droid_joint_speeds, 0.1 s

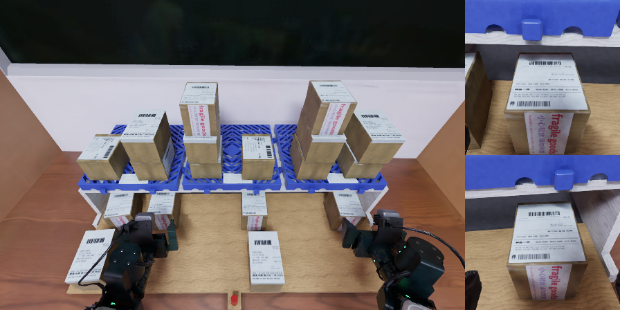R joints -24 78 21 37 -21 -7, 356 -351 149, 95 -5 -32, -5 -100 -1, 95. L joints -9 83 10 58 -11 -4, 351 236 142, 97 7 -24, 7 -100 -1, 96. Camera 48 6 713, 71 2 -70, 2 -100 0

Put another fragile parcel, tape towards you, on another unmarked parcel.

[0.07, 0.41, 0.11, 0.36, 0.06, 0.02, 0.00, 0.04, 0.59, 0.16, 0.53, 0.04, 0.01, 0.00]
